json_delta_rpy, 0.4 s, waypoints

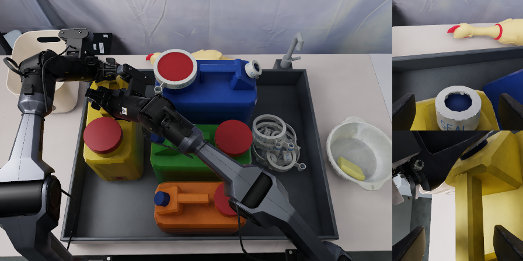R 400 237 250, 47 68 -57, 2 -65 -76, 62. L 502 247 253, 56 -31 -77, -21 -95 22, 75. Camera 2 23 920, 42 -2 -91, -2 -100 1

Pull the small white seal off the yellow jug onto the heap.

{"right": {"position": {"x": 3.4, "y": 3.2, "z": -12.3}, "rotation": {"roll": 0.2, "pitch": 0.7, "yaw": 0.2}}, "left": {"position": {"x": 5.0, "y": -3.8, "z": -8.0}, "rotation": {"roll": -0.1, "pitch": 0.3, "yaw": -0.1}, "grip": 0.77}}
